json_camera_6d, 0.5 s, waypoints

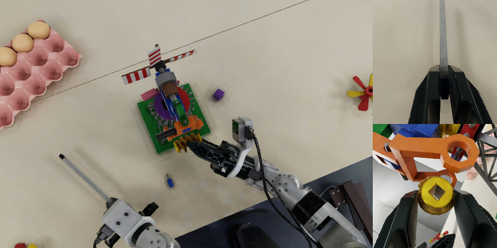R 7 36 739, -88 -41 -25, -18 -19 96, 32. L -149 160 781, -66 -41 63, 66 -72 21, 8. Camera 829, 0 -28 -96
{"right": {"position": [0.007, 0.036, 0.739], "rotation": [0.440, -0.893, -0.097, -0.182, -0.195, 0.964], "gripper": 0.032}, "left": {"position": [-0.149, 0.160, 0.781], "rotation": [-0.364, -0.554, -0.749, 0.658, -0.722, 0.214], "gripper": 0.008}}

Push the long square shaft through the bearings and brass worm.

{"right": {"position": [0.007, 0.036, 0.739], "rotation": [0.440, -0.893, -0.097, -0.183, -0.194, 0.964], "gripper": 0.001}, "left": {"position": [-0.148, 0.166, 0.755], "rotation": [-0.033, -0.596, -0.802, 0.826, -0.469, 0.314], "gripper": 0.000}}
